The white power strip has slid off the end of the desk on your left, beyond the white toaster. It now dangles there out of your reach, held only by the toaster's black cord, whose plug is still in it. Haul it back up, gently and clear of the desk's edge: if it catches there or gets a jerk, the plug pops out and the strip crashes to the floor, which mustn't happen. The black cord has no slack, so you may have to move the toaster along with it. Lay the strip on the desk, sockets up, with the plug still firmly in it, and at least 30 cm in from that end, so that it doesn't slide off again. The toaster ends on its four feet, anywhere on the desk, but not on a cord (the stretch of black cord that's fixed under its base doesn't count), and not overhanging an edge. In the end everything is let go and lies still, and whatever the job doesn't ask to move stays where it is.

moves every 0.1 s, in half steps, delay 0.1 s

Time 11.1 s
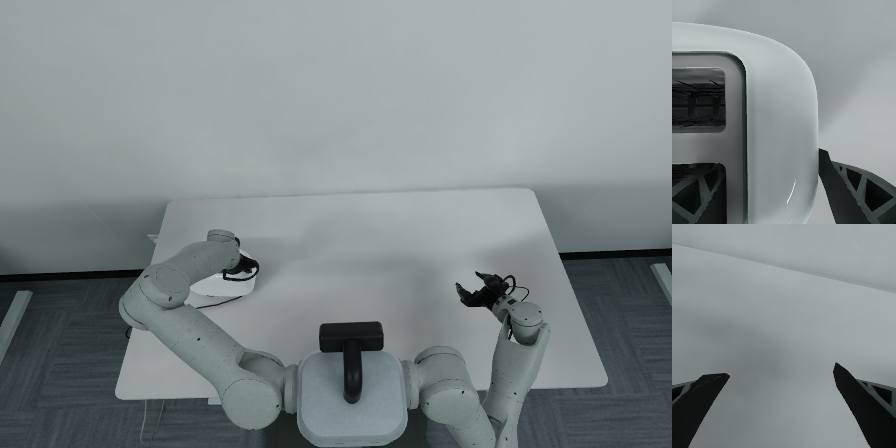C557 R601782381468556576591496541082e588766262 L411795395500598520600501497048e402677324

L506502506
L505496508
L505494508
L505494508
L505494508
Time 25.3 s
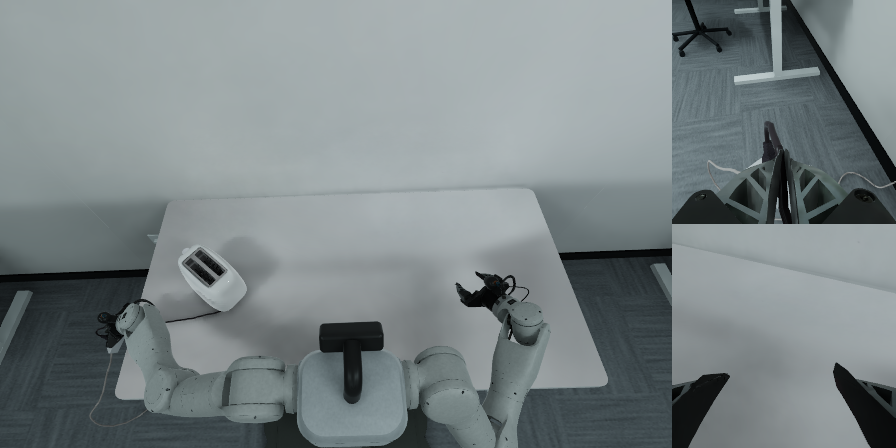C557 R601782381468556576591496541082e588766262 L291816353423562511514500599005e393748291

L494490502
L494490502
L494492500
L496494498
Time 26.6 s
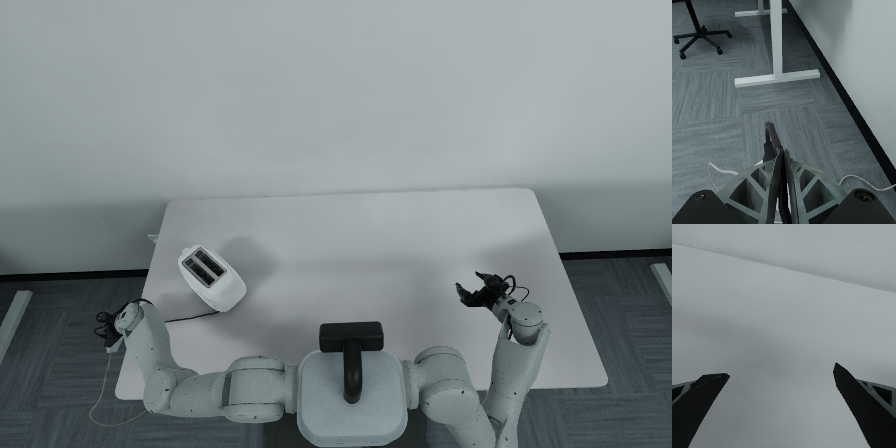C557 R601782381468556576591496541082e588766262 L291815353422561511514500599005e393747290

L506462494500504500496
L508458493500506500496
L509454489498506500496
L511456487498506500496
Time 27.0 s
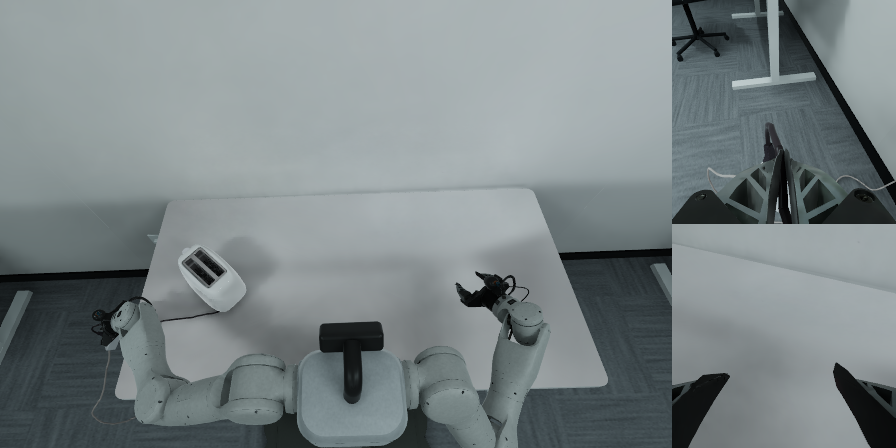C557 R601782381468556576591496541082e588766262 L292807352422562513516499599005e391744283

L513456487498506500496
L515458485498506500496
L517456485498506500496
L519456483498506500496
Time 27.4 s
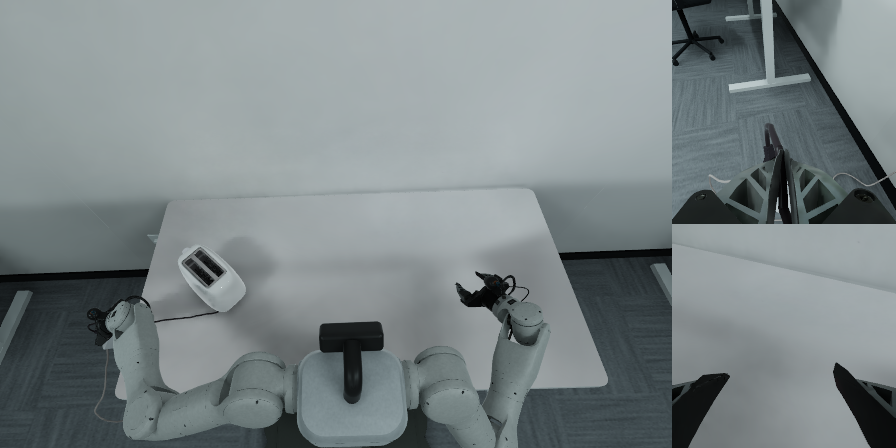C557 R601782381468556576591496541082e588766262 L295797350423562516520499598005e389740275

L523456483498506498496
L525462480498506498496
L527464482500506498496
L529466480500506496496
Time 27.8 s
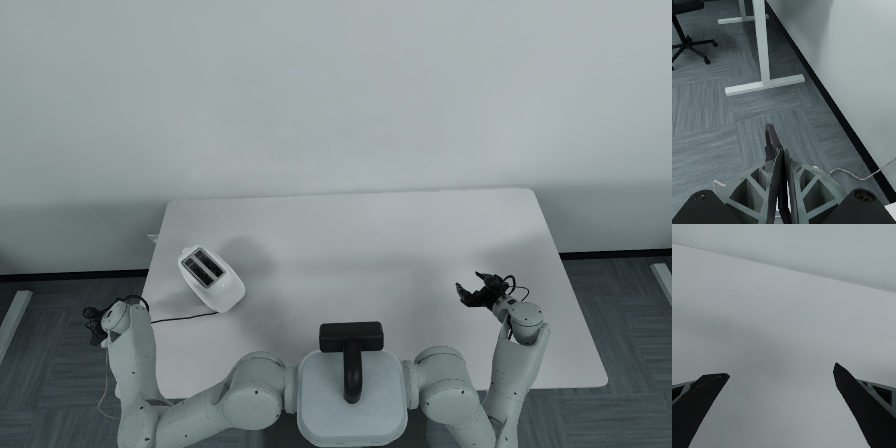C557 R601782381468556576591496541082e588766262 L300787348424562520524499597005e390738267

L533464480500508496496
L537464480500508496496
L541466481502508494496
L543466481502510492496
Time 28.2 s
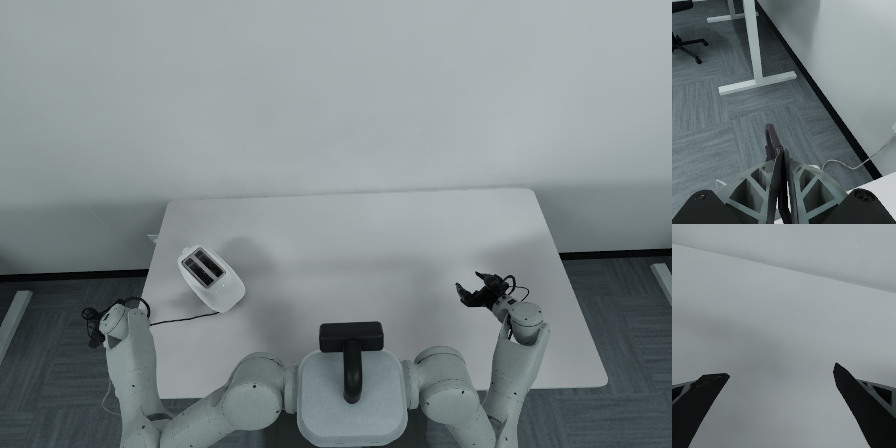C557 R601782381468556576591496541082e588766262 L307779345427564524530498595005e393739260

L545472481502510492496
L547476483504508492496
L559486484505508486496
L567492484505508484496
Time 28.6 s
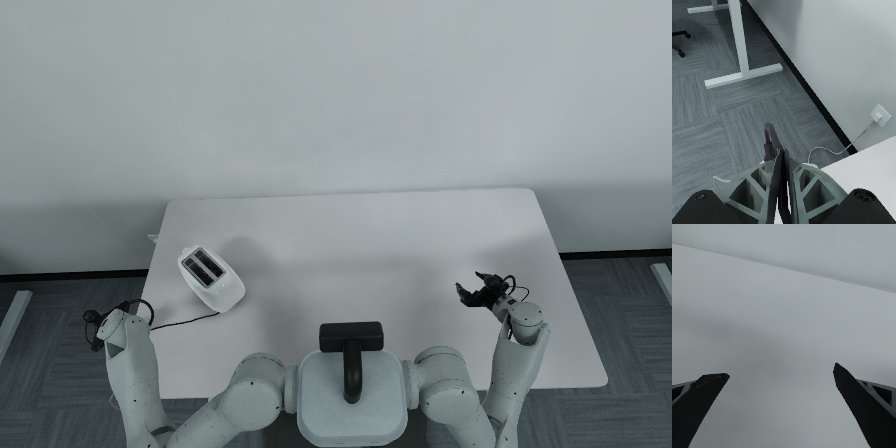C557 R601782381468556576591496541082e588766262 L317773343433568531537494593005e397741253

L569500486507506482496
L573508489507506480496
L547506491505504486496
L549506493505504486496e513496477
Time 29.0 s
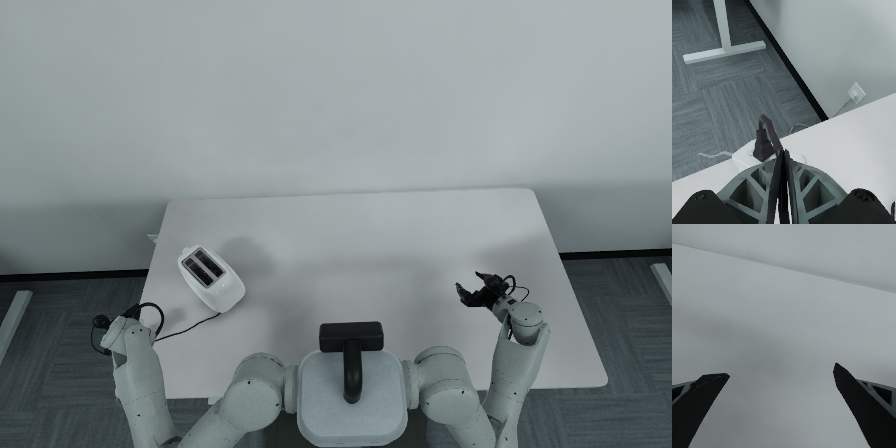C557 R601782381468556576591496541082e588766262 L330772341443574537540485591005e402744248

L565508492505504482496e518494471
L547508491503504488496
L547508491503504488496
L567510492505506482496
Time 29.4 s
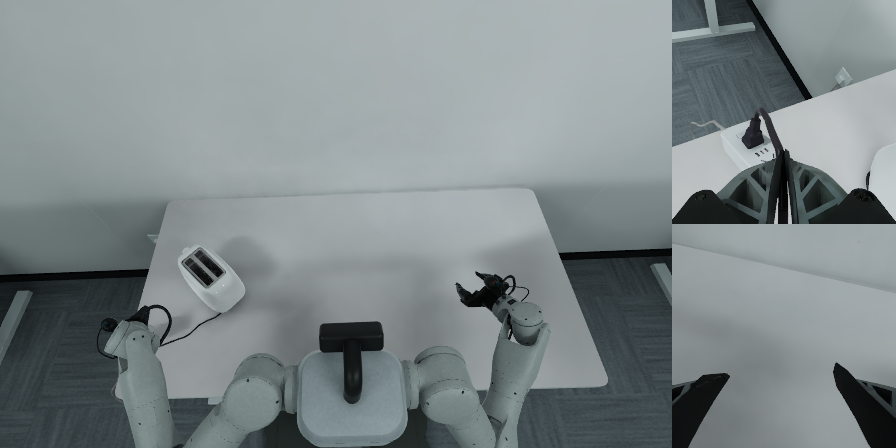C557 R601782381468556576591496541082e588766262 L340773340451577541540479589005e405743245

L551506493505504488496
L549508491503502486496
L567510492505504480496e518488473
L548506495505504486496e514484475
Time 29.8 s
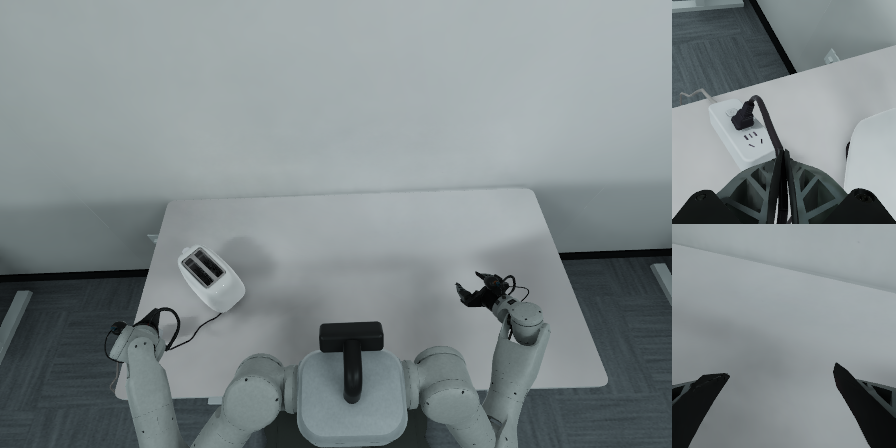C557 R601782381468556576591496541082e588766262 L352774339461581544540471587005e408744241

L549508491501498484496
L566510494503496476496
L552508499503498482496
L550508497501492480496
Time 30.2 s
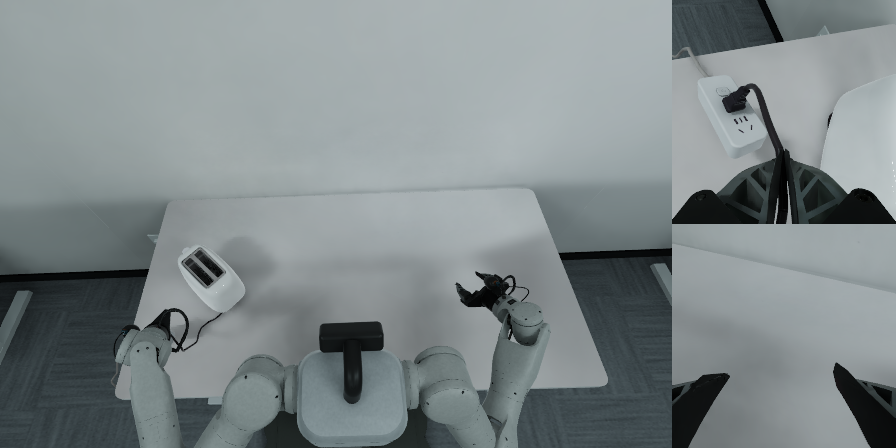C557 R601782381468556576591496541082e588766262 L362775339471584546535465587005e410742238

L568510500502488470496e497474488
L552506501501494478496e495468484
L550508497499494480496
L566510500502488472496
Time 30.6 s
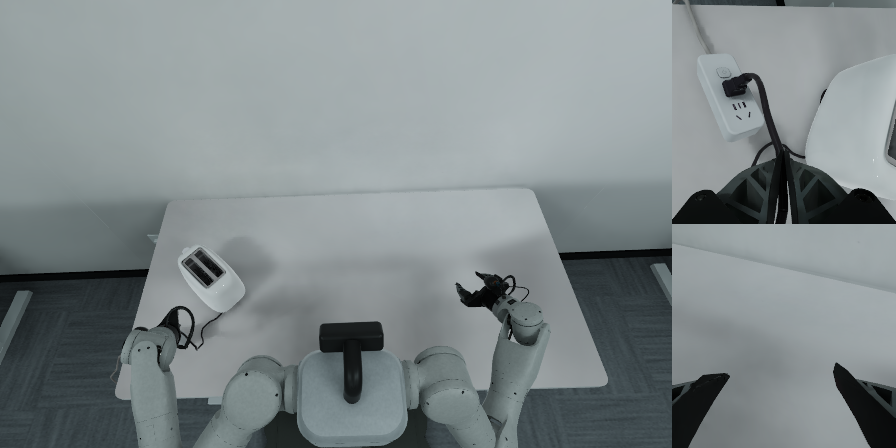C557 R601782381468556576591496541082e588766262 L373776338481587545522459589005e410738236

L552508503501492478496
L546508501501494480496e497476490
L550506501501492480496e497472488
L546508497499494482496
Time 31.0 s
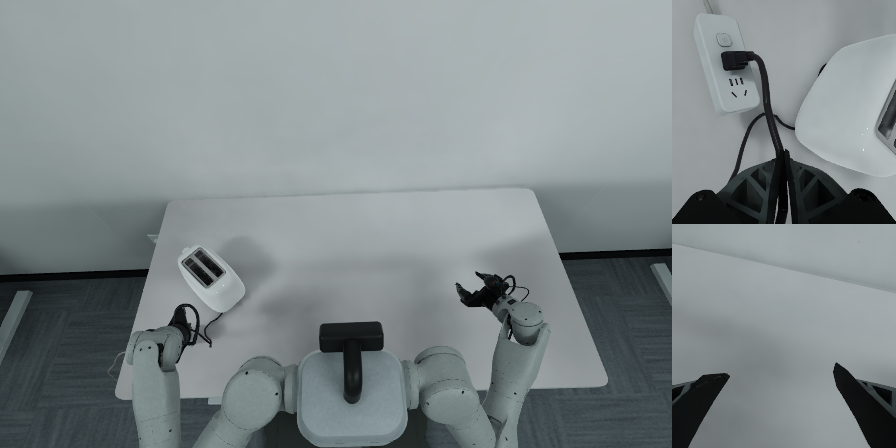C557 R601782381468556576591496541082e588766262 L383777339492589545508455589005e410737235

L530506500501496488496
L524506499501496490496
L528504500501496488496e502492494
L528504502501498488496e500490494
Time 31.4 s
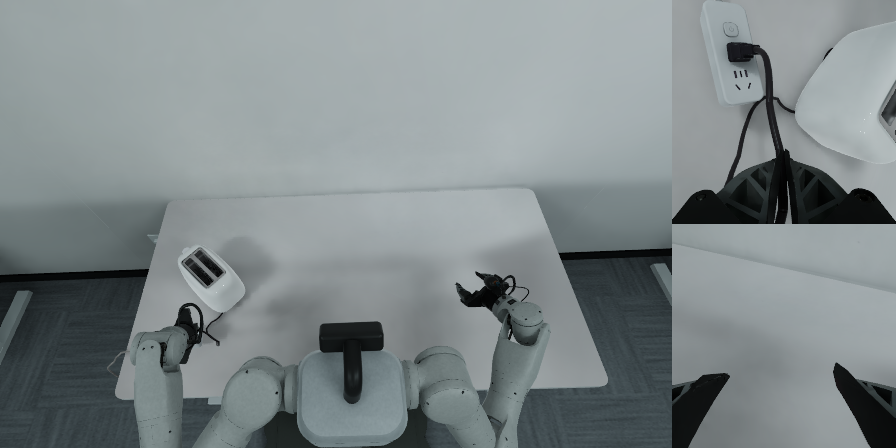C557 R601782381468556576591496541082e588766262 L389778339497589545500455589005e410735234

L520504499500498492496
L518502501500498492496
L518504501500498492496
L518504499500498492496
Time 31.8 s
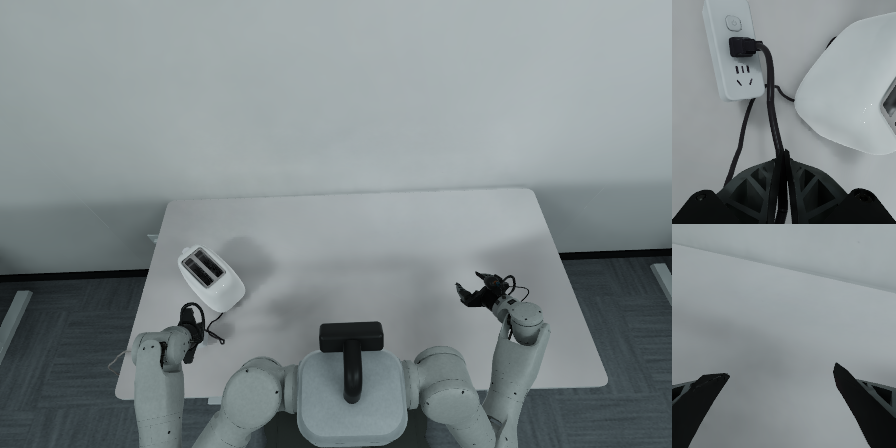C557 R601782381468556576591496541082e588766262 L392778339501589545496455589005e410734234

L520504501502498492496
L516502501502498494496
L512502501
L508502500
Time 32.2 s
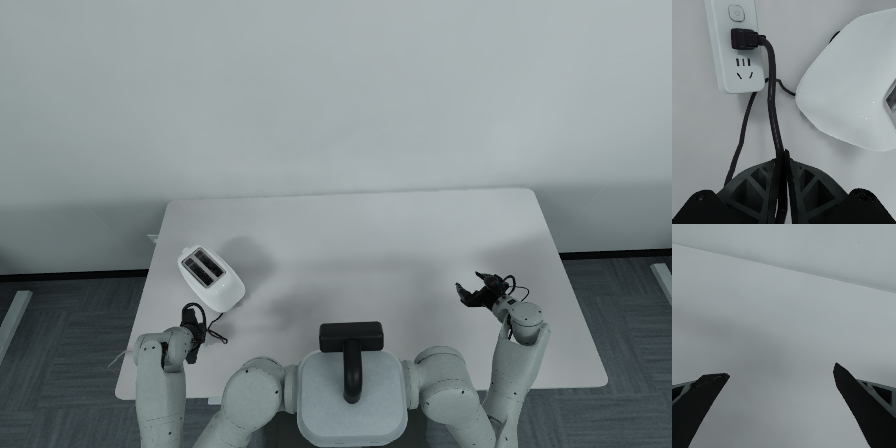C557 R601782381468556576591496541082e588766262 L394779339503589545493455589005e410734234

L508502500
L508502500
L506502500
L504500500
hold
